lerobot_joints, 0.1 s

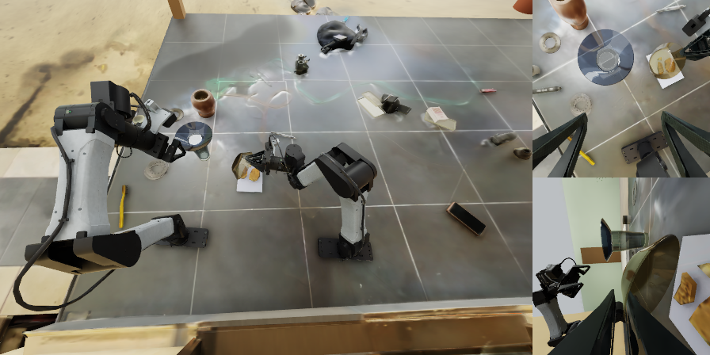R joints 39 122 48 71 -45 88, 300 79 114, 12 99 -4, -2 -4 -100, 16. L joints 12 66 80 -81 15 31, 234 317 261, 42 -18 -89, -38 -92 1, 98. Camera -95 1 750, 45 1 -89, 7 -100 3
{"right_j1.pos": 38.6, "right_j2.pos": 122.3, "right_j3.pos": 48.0, "right_j4.pos": 70.6, "right_j5.pos": -44.6, "right_j6.pos": 88.2, "right_grip.pos": 16, "left_j1.pos": 12.2, "left_j2.pos": 66.3, "left_j3.pos": 79.8, "left_j4.pos": -80.6, "left_j5.pos": 15.3, "left_j6.pos": 31.3, "left_grip.pos": 100}

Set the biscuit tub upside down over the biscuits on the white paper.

{"right_j1.pos": 39.0, "right_j2.pos": 122.9, "right_j3.pos": 49.1, "right_j4.pos": 70.2, "right_j5.pos": -44.2, "right_j6.pos": 87.5, "right_grip.pos": 31, "left_j1.pos": 12.2, "left_j2.pos": 66.3, "left_j3.pos": 79.8, "left_j4.pos": -80.6, "left_j5.pos": 15.3, "left_j6.pos": 31.3, "left_grip.pos": 100}
